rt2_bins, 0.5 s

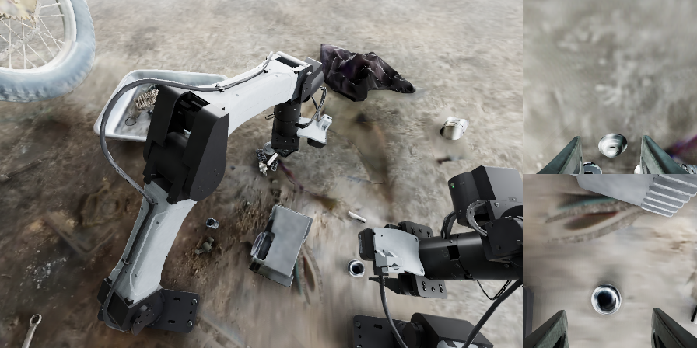R 123 -172 110, 0 50 -87, 100 3 2, 54. L 412 3 15, 1 -1 -100, -100 1 -1, 39. Camera 52 -2 562, 44 10 -89, 11 -99 -5

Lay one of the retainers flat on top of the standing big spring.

0 128 128 128 128 128 128 115 128 128 128 127 128 128 233
